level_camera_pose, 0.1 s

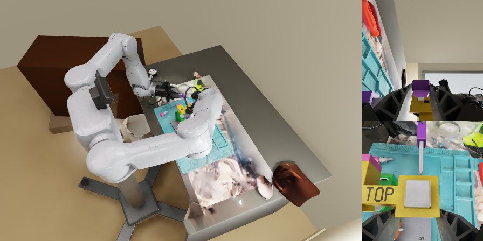R 65 980 759, -24 86 45, 88 0 48, 36. L 2 977 861, 96 -1 -28, -1 -100 2, 19. Camera 1118, 0 82 57, 100 0 0
R516745440476586545588500548036 L501744465596499472499400502019

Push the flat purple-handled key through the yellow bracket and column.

R516746440476586544588500548020 L501744465596499472499400503004
